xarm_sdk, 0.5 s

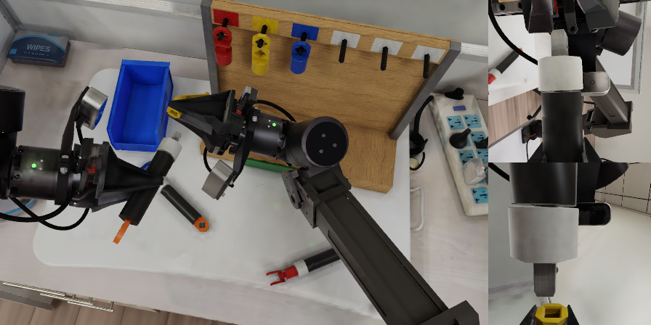R 392 142 334, -5 96 29, 7 -28 96, 19. L 279 146 342, 24 -88 -40, 4 -41 91, 24. Camera 120 1 817, 40 8 -91, 19 -98 0
right.set_servo_cartesian([392.2, 141.7, 334.3, 73.2, -3.1, -176.2])
right.set_gripper_position(182)
left.set_servo_cartesian([279.2, 145.6, 342.4, 113.8, -3.6, 13.8])
left.set_gripper_position(233)

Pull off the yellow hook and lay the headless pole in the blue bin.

right.set_servo_cartesian([388.3, 114.5, 344.9, 73.4, -3.3, -176.5])
right.set_gripper_position(0)
left.set_servo_cartesian([316.3, 168.3, 310.2, 122.6, -8.0, 15.8])
left.set_gripper_position(0)
